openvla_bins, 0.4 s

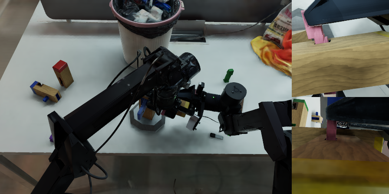R 87 -6 732, -98 -17 8, 3 -56 -82, 7. L 52 48 683, 4 45 89, 89 39 -23, 12. Camera 716, 2 -58 -81

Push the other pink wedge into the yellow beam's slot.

130 125 130 127 137 139 0 126 131 126 137 133 127 0
